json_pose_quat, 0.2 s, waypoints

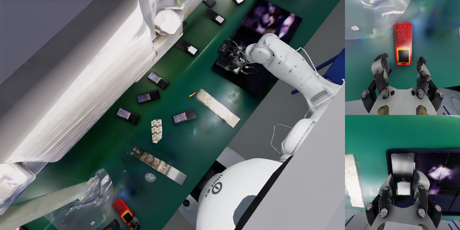R 342 -537 63, 38 5 -92, 14 -99 0, 55. L 229 380 47, 51 -9 -85, -17 -98 0, 72. Camera 274 6 952, 13 -15 -98, -76 -65 0
{"right": {"position": [0.342, -0.537, 0.063], "rotation": [0.012, -0.978, -0.071, -0.194], "gripper": 0.055}, "left": {"position": [0.229, 0.380, 0.047], "rotation": [0.024, 0.959, -0.083, 0.269], "gripper": 0.072}}

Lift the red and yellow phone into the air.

{"right": {"position": [0.339, -0.541, 0.057], "rotation": [0.012, -0.979, -0.071, -0.192], "gripper": 0.036}, "left": {"position": [0.229, 0.379, 0.042], "rotation": [0.023, 0.962, -0.079, 0.260]}}
